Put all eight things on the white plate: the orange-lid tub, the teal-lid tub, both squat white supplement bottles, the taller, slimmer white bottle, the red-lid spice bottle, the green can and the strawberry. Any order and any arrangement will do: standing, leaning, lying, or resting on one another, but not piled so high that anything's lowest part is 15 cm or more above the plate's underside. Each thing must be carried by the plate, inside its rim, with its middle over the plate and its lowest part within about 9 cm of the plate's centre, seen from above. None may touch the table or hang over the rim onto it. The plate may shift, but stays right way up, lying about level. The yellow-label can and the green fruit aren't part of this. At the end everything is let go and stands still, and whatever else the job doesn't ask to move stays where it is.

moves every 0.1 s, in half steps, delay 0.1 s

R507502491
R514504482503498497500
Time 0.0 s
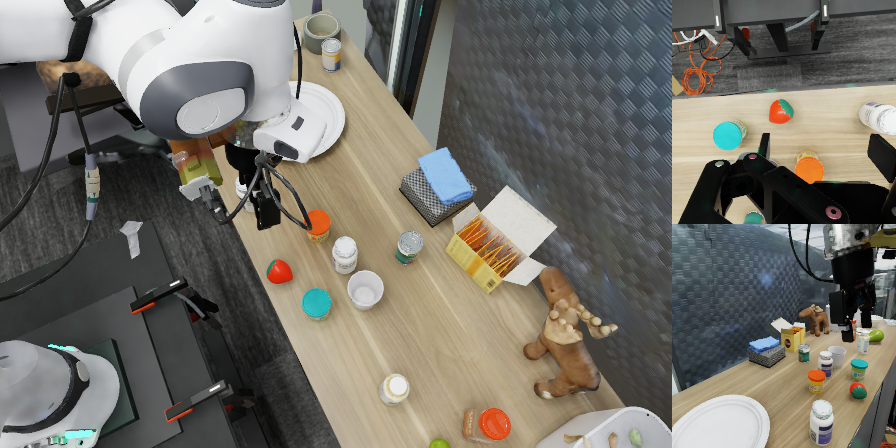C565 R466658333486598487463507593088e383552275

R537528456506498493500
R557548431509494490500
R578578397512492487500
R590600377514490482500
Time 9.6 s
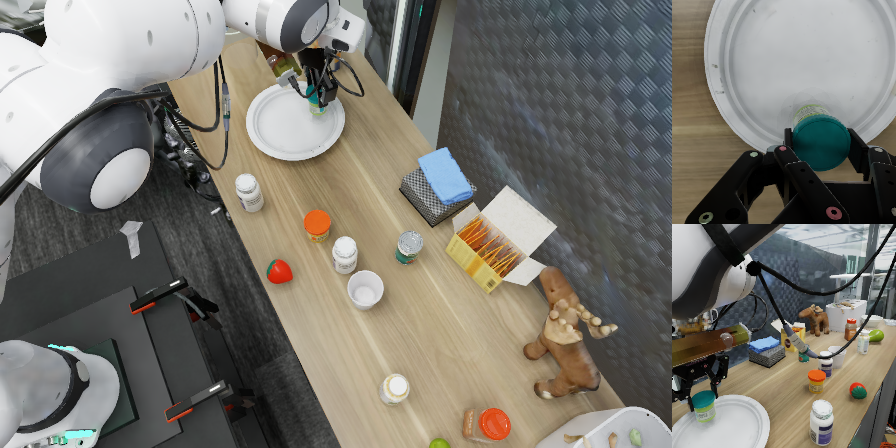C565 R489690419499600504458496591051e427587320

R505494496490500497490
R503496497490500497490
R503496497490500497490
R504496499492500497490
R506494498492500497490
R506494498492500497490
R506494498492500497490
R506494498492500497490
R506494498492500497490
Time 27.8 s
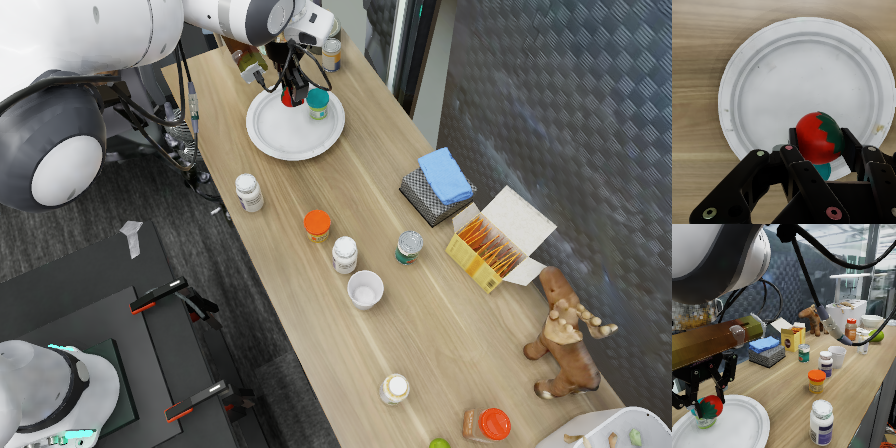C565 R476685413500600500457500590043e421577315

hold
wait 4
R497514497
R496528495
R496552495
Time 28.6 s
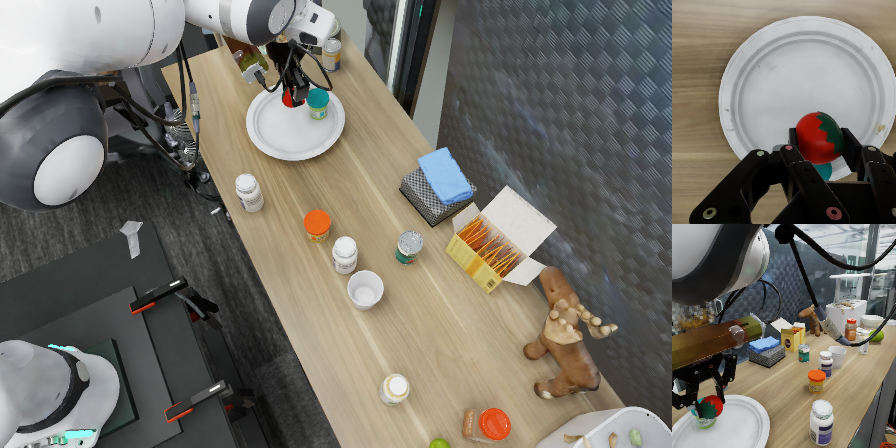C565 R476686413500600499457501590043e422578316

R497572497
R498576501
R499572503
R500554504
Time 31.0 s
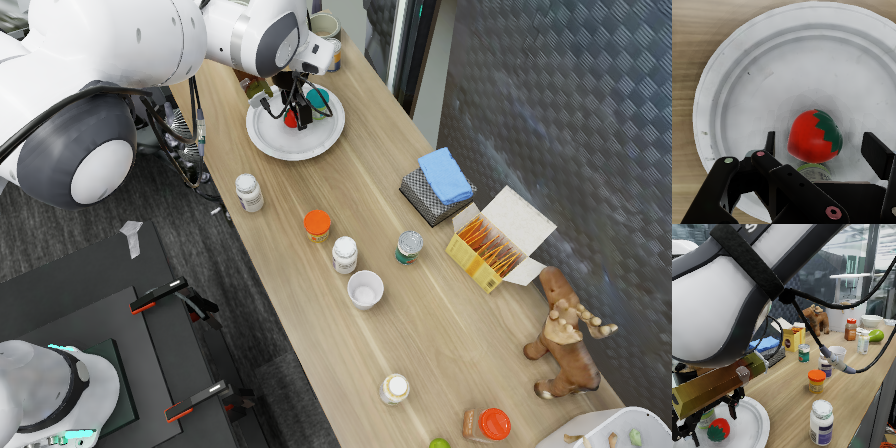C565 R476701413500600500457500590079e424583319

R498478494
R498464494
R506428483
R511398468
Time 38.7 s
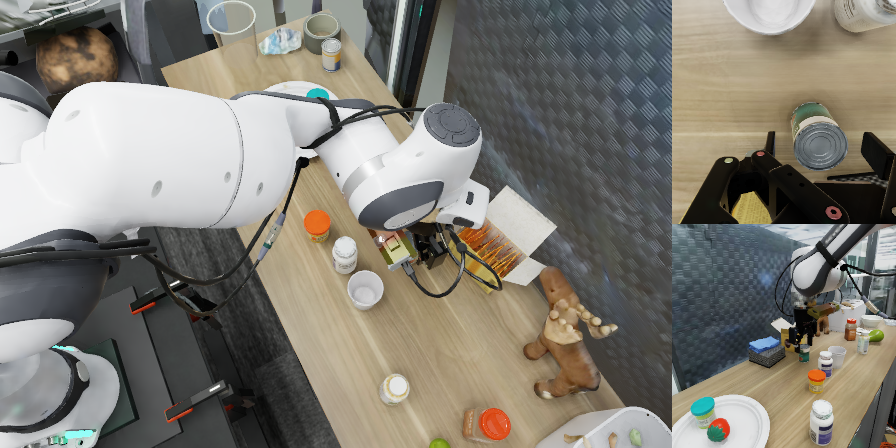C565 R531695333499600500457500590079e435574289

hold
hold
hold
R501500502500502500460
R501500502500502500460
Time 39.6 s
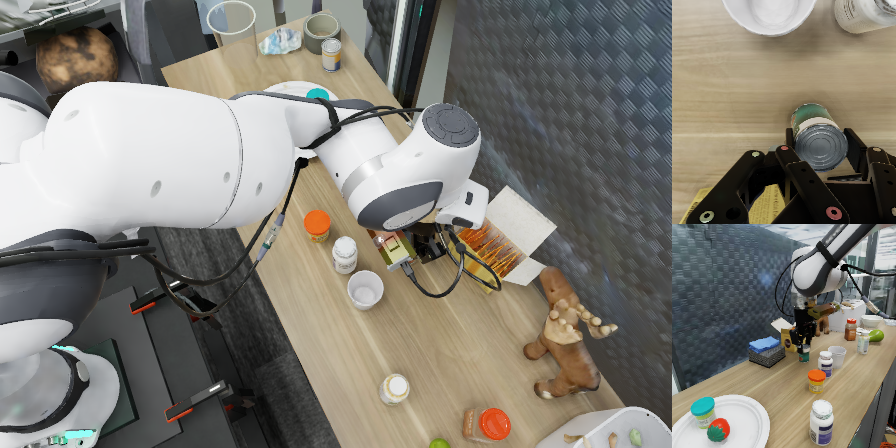C565 R531695332500600500457500590045e435574289

R501500502500500500460
R501500502500500500460
R501500502500500500460
hold
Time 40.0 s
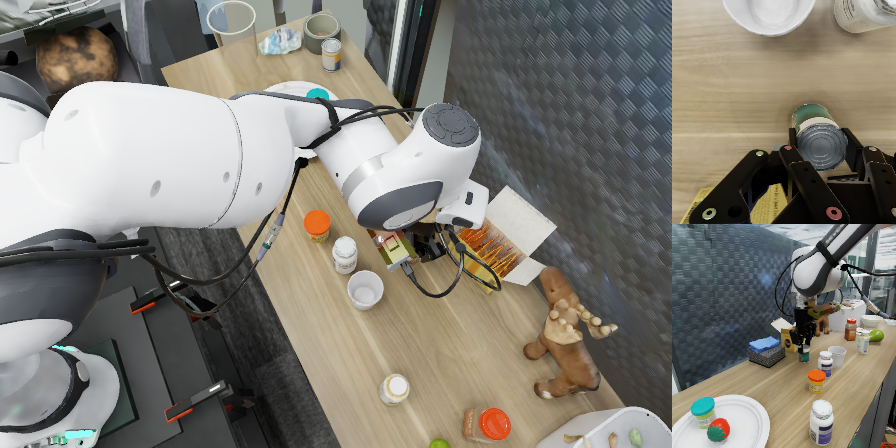C565 R531695333500600500458500591044e434574289

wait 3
R499486503
R496472506
R478436526
R457404544
R419394579
R389396601
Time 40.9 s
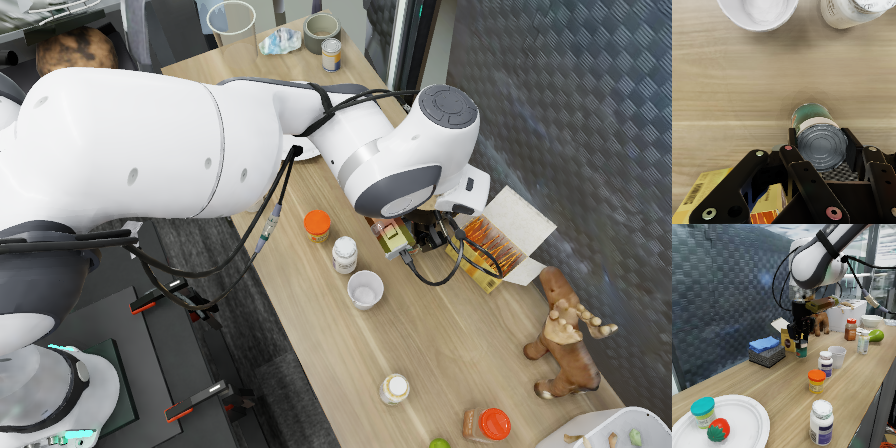C565 R530685338502600501458500591044e430570289

R369430615
R359462619498500507490
R360488614498500507490
R365500612496500506490
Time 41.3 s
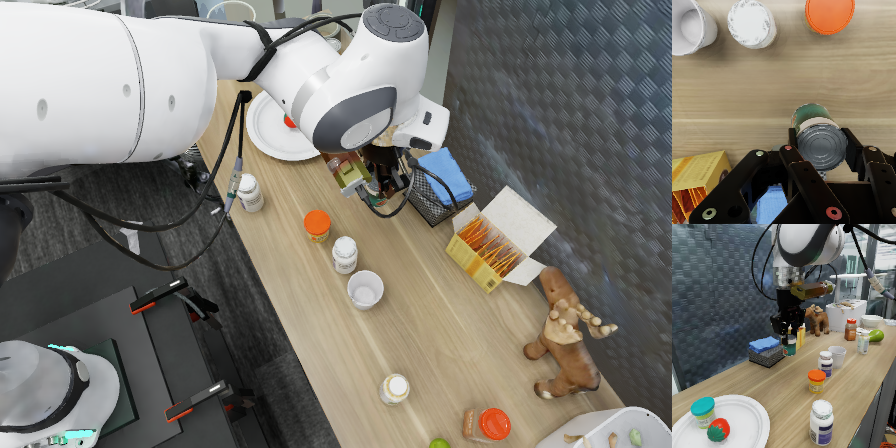C565 R509676361501600501457500590044e420565293

R371502610498502505490
R375500610
R380498611
R382498612
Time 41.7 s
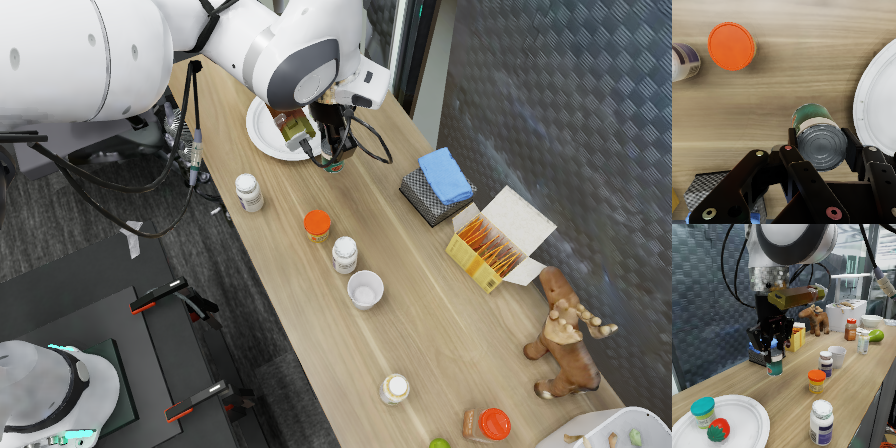C565 R492676378500600501458499591044e416564297

R383498614
R385498618
R393514612
R405530610
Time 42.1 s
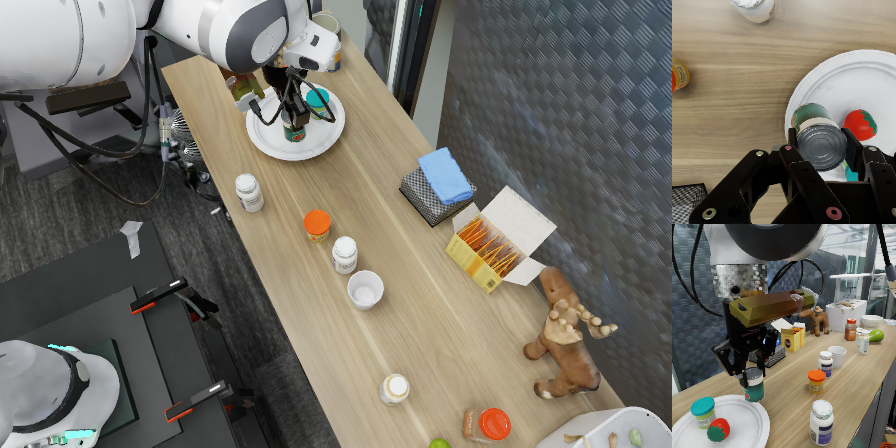C565 R470676397501600501458500591044e412565302

R435546587
R460554569
R488544546
R503528531
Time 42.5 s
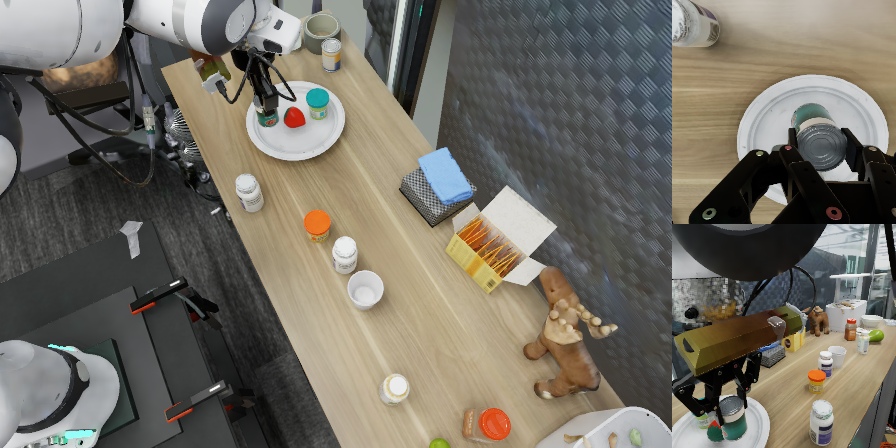C565 R462682405501600500458500591044e412567307

R510514520
R509506518
R508502516
R508504514
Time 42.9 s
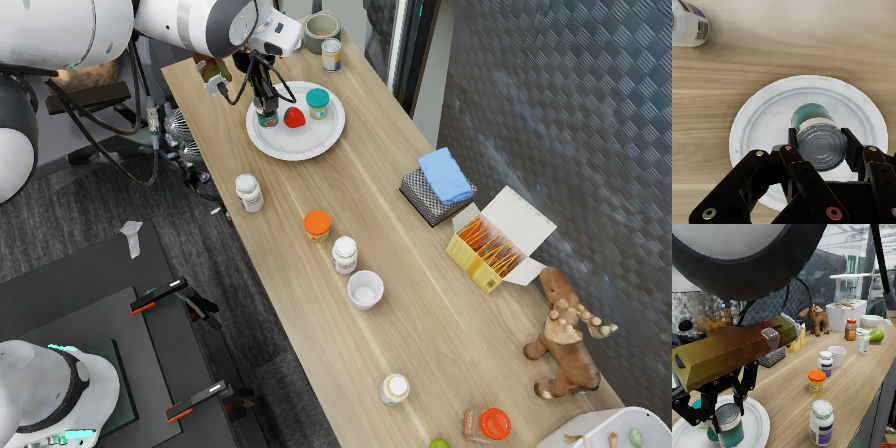C565 R462682405500600500458500591044e413568308

R507504512
R505506513
R505506513
R505506513
R505506513
R505506513
R504506511
R503506507
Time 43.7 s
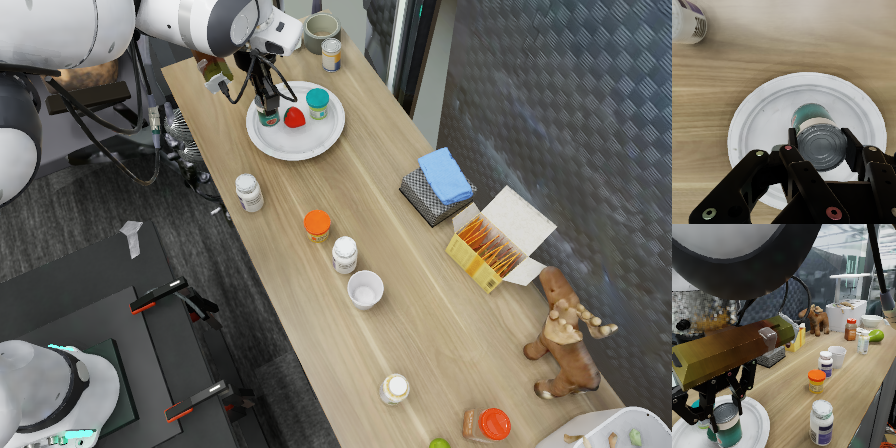C565 R463683407500600500458500591044e414569308

R501502504
hold
hold
R497496497
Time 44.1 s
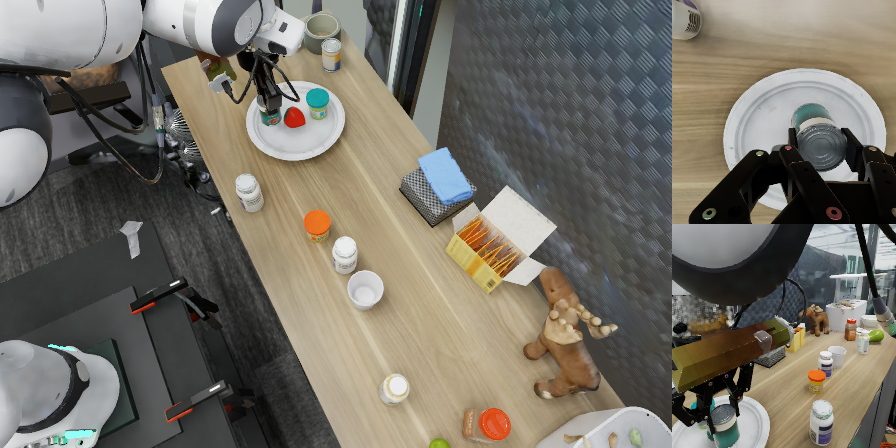C565 R464683407500600501458499591044e414569309

R497496497
R496498495
R498498494
R498498494
R498498494
R498498494
R498498494
R498508494
R497516493
R498534494
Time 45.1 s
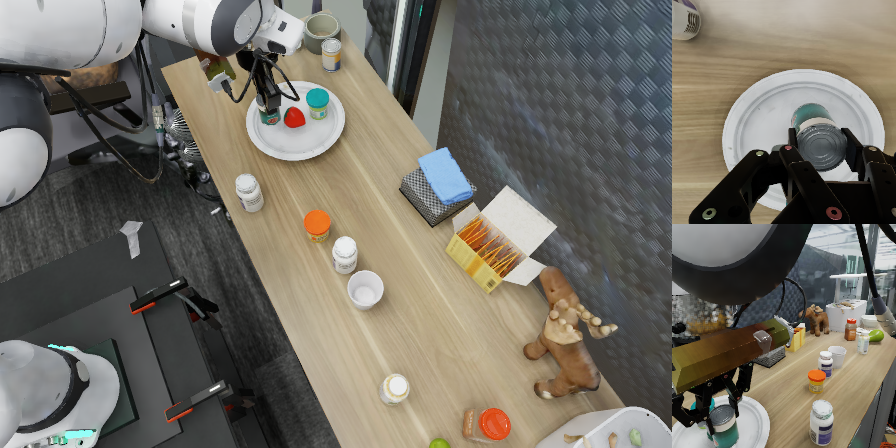C565 R463684407500600500458500591044e415570310

R498548494
R499552496
R500550500
R503540501
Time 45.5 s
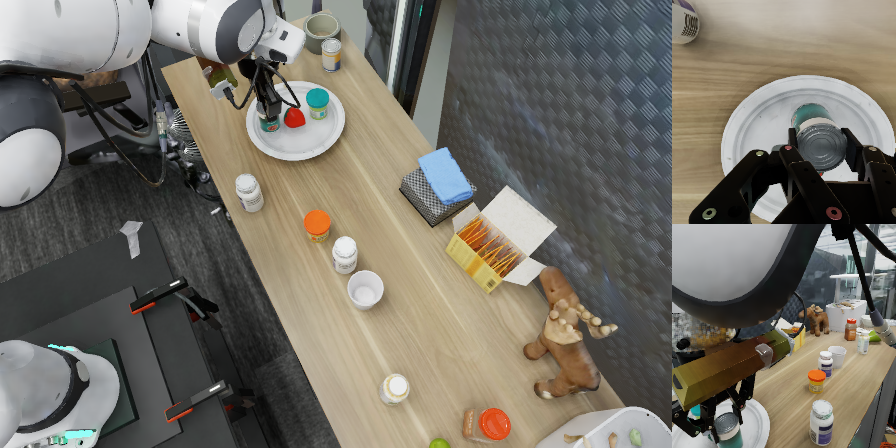C565 R463690407499600498458501591044e416571311

R503530503
R504518500
R504510500
R504506500
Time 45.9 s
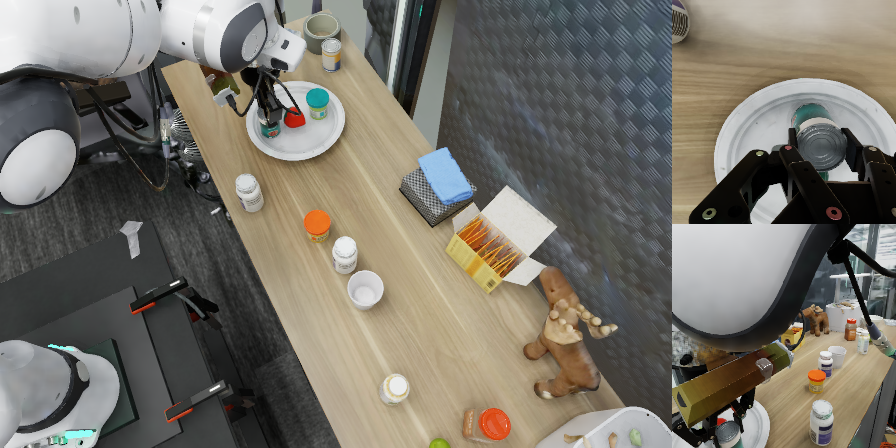C565 R462693407498600498457501590044e417573312

R504506500
R504506500
R503506497
R502504495
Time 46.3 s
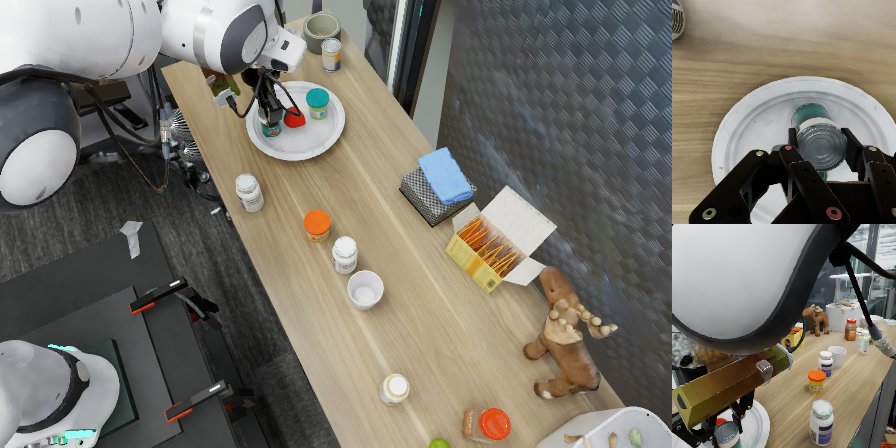C565 R463694407499600500458500591044e418573312

R500500496
R500500496
R500500496
R500500496499500498529
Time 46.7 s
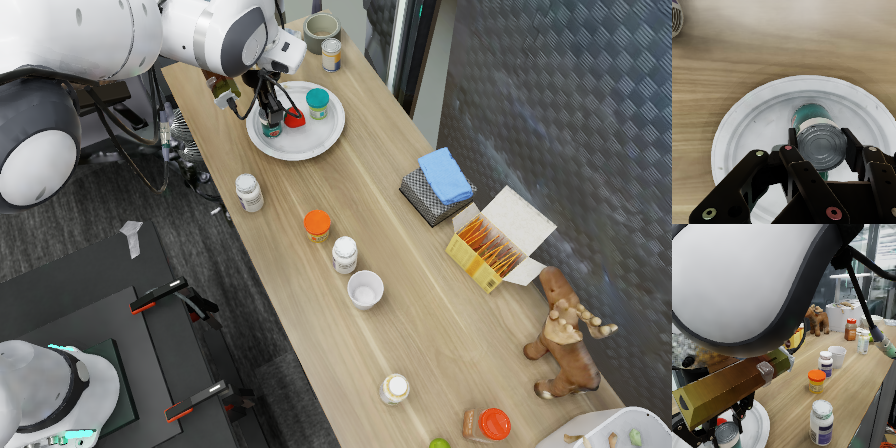C565 R463694407499600500458500591044e418573312

R500500496499500498529
R500500496497500499529
R499498498498500501522
R498494501500498500513
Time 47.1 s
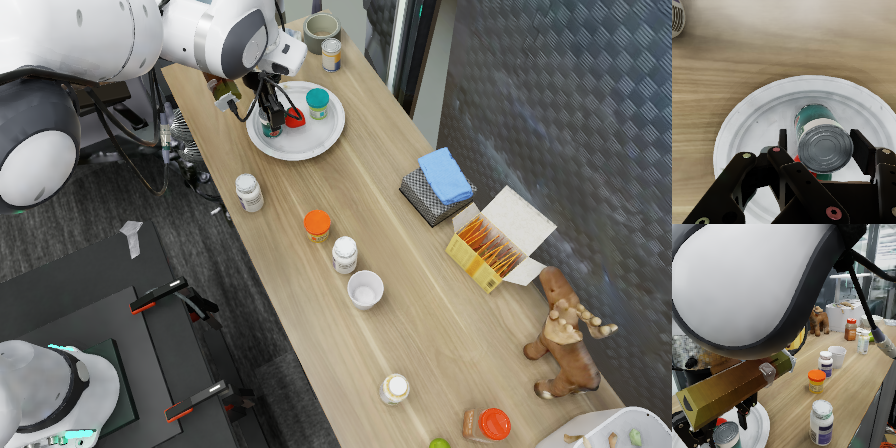C565 R463695407500600500458500591068e418573312

R496494501500498500505
R496494501
R496494501
R496494501
R496494501
R496494501
R496494501
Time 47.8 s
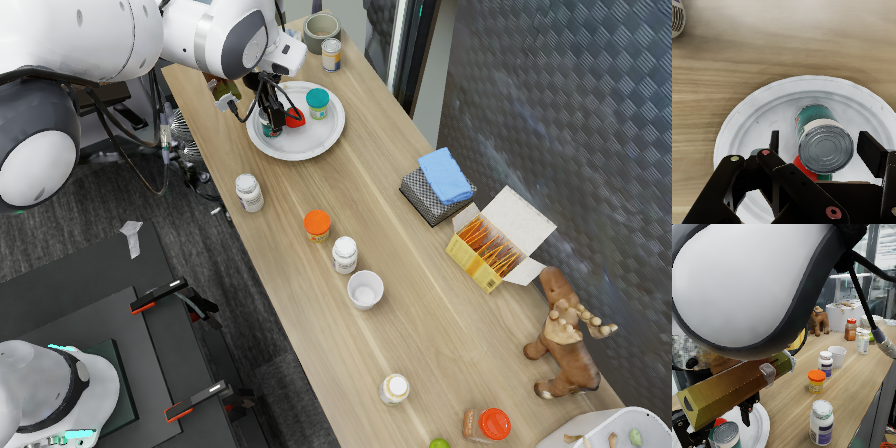C565 R463695407500600500458500591073e417573312

R498494501
R500480500
R501466497
R497428480
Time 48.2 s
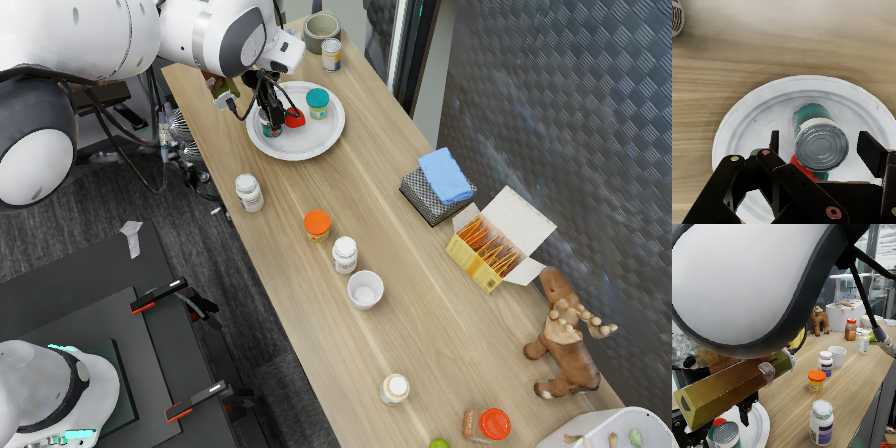C565 R463693408501600501458500591073e416571311

R492398462
R479392414
R470398372496500506500
R460432329496500506500
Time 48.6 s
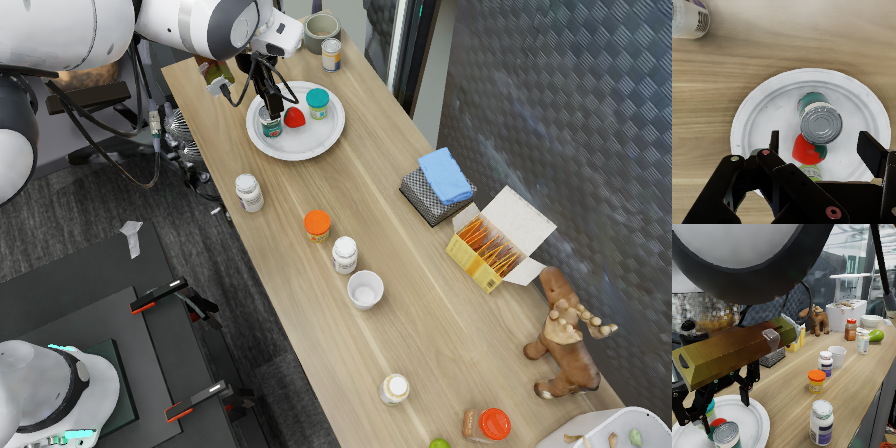C565 R464677399502600501458500591073e408564302

R451464307498500507500
R448488304498498507500
R449500314
R460514357
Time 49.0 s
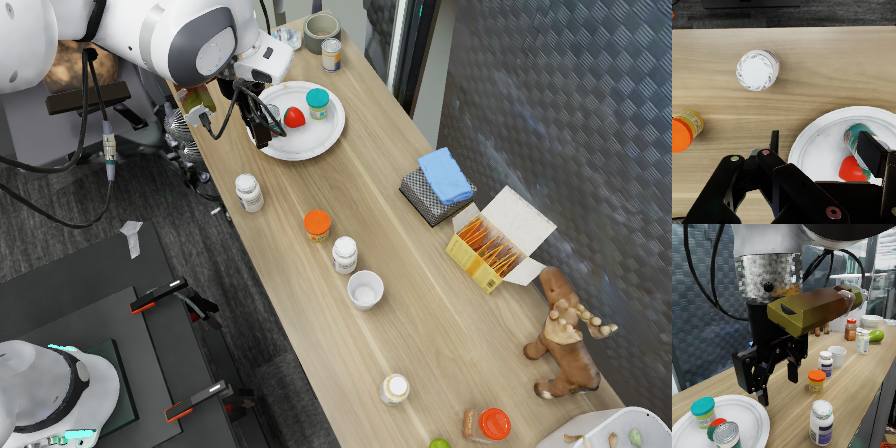C565 R459674375500600498458502591073e398556290

R468524396
R478520444
R486514475
R494504496
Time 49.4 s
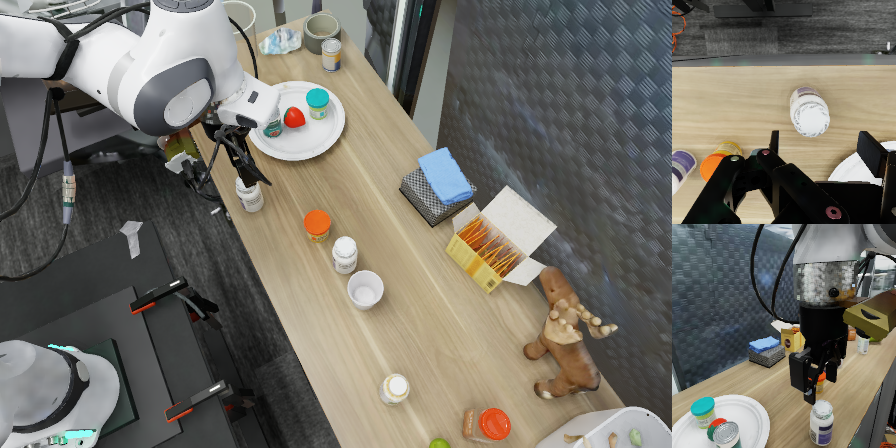C565 R455677361501600498458502591073e389553283

hold
R500498504
R500498504
R500500504
R500500504
R500500504
R500500504
R500498504
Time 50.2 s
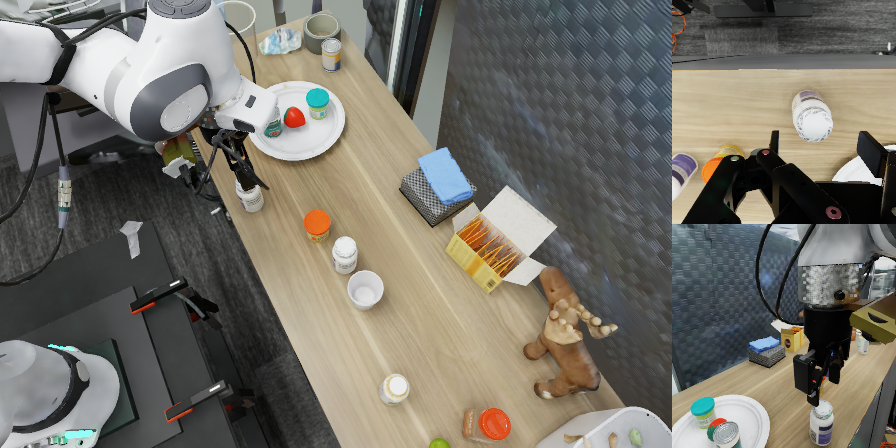C565 R455677362500600499458501591073e389553282

R501498504
hold
hold
R498500505
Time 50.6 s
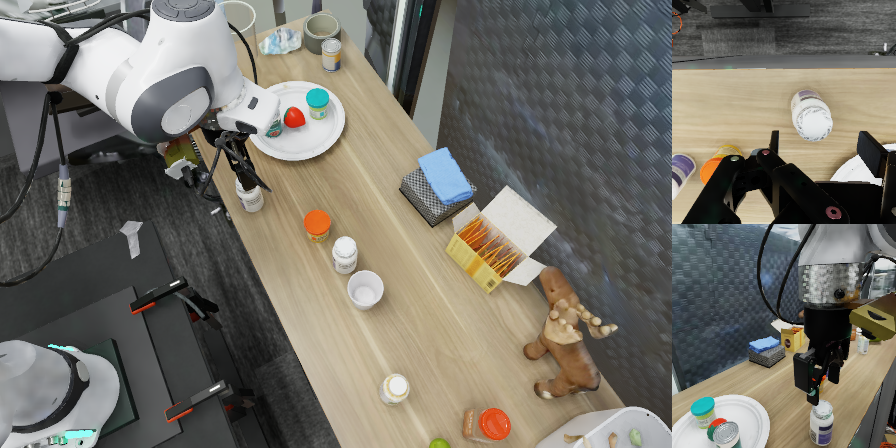C565 R455677361500600499457501590073e389553282

R498500505
hold
hold
hold
hold
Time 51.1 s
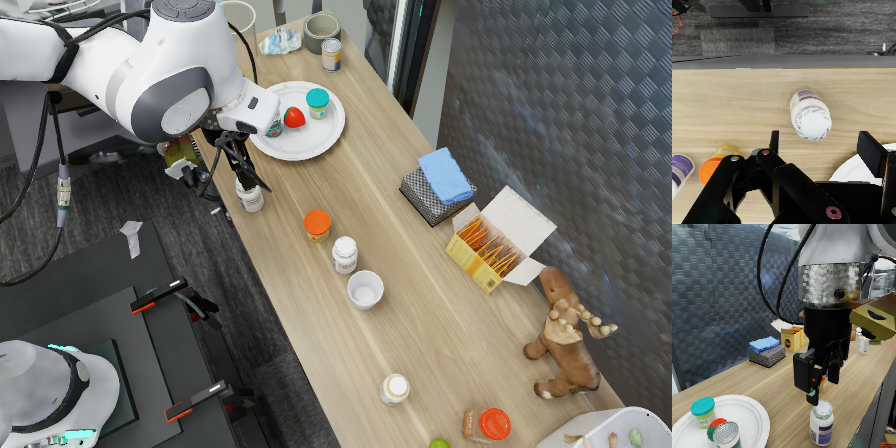C565 R455677362499600500457500590073e389553282

hold
hold
hold
R500514500
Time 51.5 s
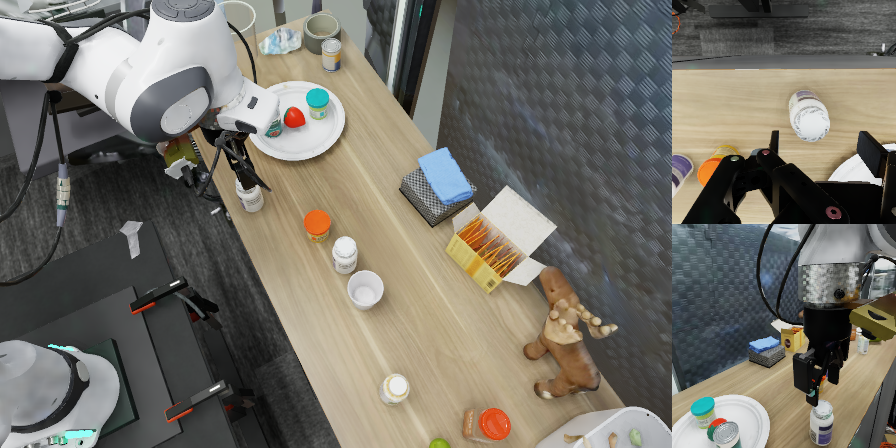C565 R455677362499600500457500590073e389553282

R500528500
R500548500
R500566500
R503566501
R503560501
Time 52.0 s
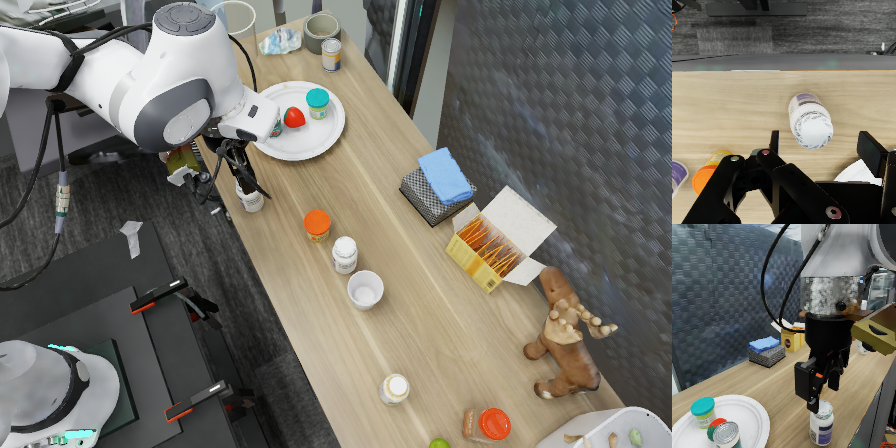C565 R454683362499600501457499590073e391554284

R505542502
R507526502
R507514502
R506508500
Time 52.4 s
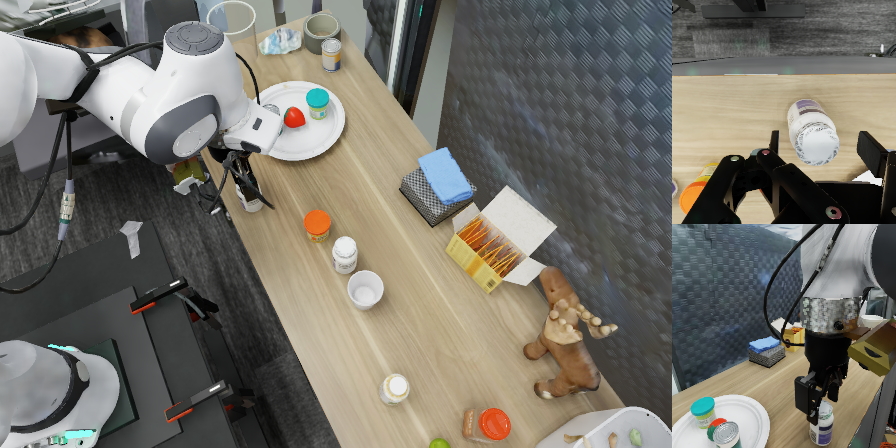C565 R454688362498600501458498591073e394554286

R506506500
R506506500
R506506500
R506506500
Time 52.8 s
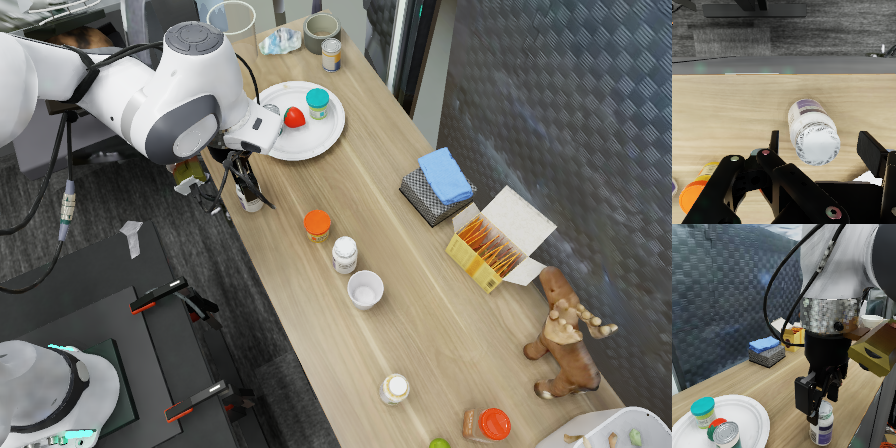C565 R454688362499600501457499590073e394555286

R505506502
R503506503
R503502503
R501500504
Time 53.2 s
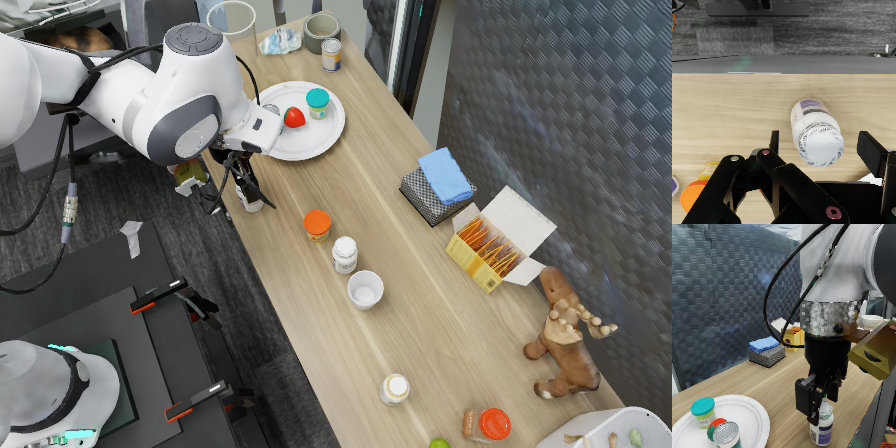C565 R455689362499600500457500590073e395555286

R501500504
R501498504
R501498504
R501498504
R501498504
R501498504
R501500504
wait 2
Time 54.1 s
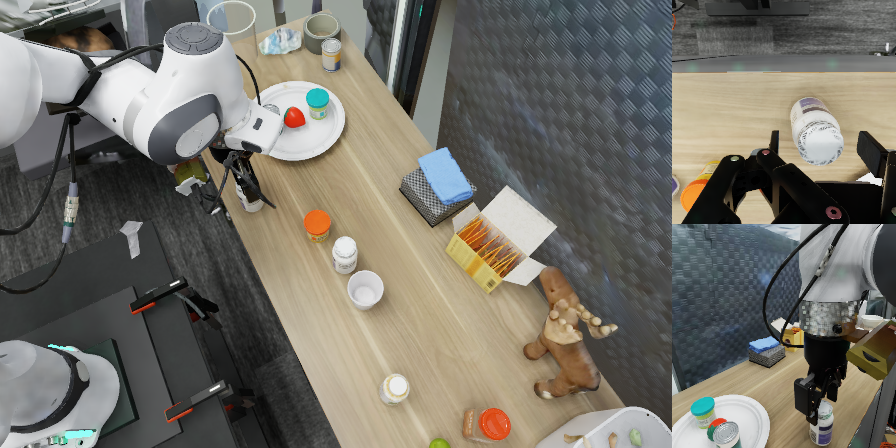C565 R455689362500600500457500590073e395555286

hold
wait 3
R500498500500500500460
R500498500500500500460
R498498501500500500460
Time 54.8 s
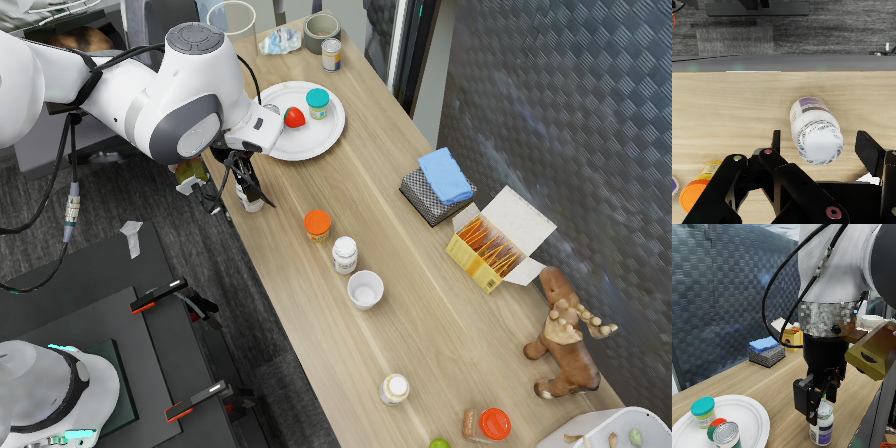C565 R455689362499600500457500590061e395555287

R497500499500500500460
R497500499500500500460
R497500499500500500460
R497500499500500500461
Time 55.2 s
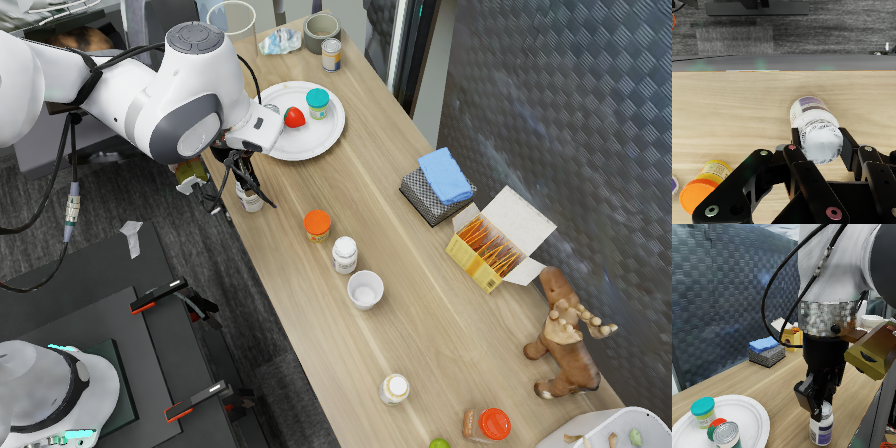C565 R455689362500600500457500590039e395555287

R497500499500500500461
R497500499500500500461
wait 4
R498488501
R500474504
R508440527
R516406547
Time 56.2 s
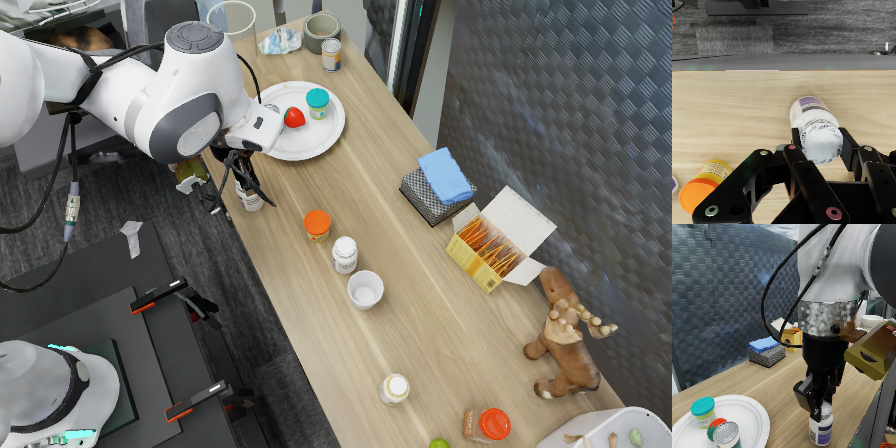C565 R456686364500600500457500590039e395555287

R526380584
R535368613
R542392636
R550422650
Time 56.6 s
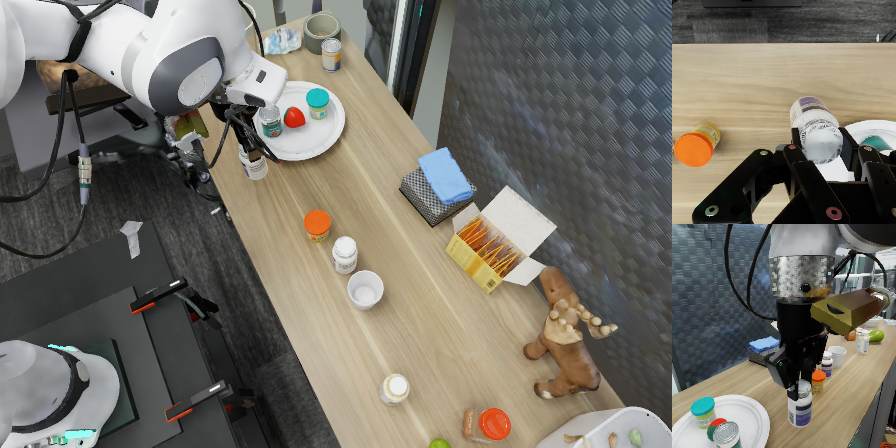C565 R460667380502600502457499590039e397556290

R558466660495500504490
R563496664494502507490
R568512669495502508490
R568516671495502508490
